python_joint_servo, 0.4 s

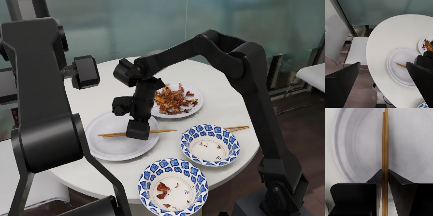R joints 25 121 88 -47 -8 -37, 385 0 38, 10 19 -98, 89 -47 0, 8. L joints -1 72 77 -48 -1 1, 353 198 273, 73 0 -68, -2 -100 -2, 86. Camera -172 189 558, 72 -36 -59, -45 -90 0
right.servo_j([0.432, 2.108, 1.538, -0.826, -0.133, -0.642])
right.gripper.move(0.008)
left.servo_j([-0.020, 1.261, 1.351, -0.839, -0.019, 0.012])
left.gripper.move(0.086)

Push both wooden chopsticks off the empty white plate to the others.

right.servo_j([0.432, 2.084, 1.587, -0.898, -0.133, -0.642])
right.gripper.move(0.003)
